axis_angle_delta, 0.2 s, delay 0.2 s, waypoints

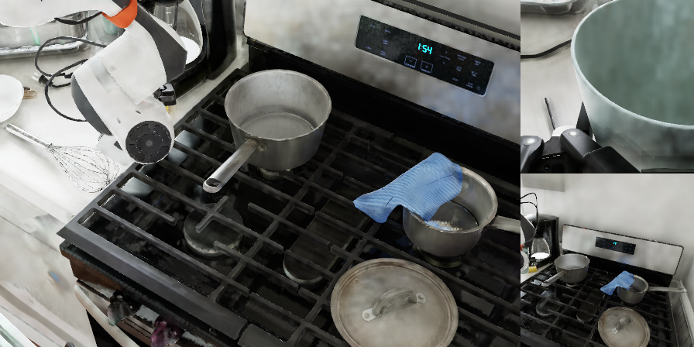R 505 61 102, 50 73 -45, 82 -57 0, 76. Camera -151 -819 1008, 52 45 -73, 65 -76 0

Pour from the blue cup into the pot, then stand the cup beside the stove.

position: 0.4 0.1 -3.4; rotation: -0.79 -0.53 -0.30 0.7; gripper: 3.7
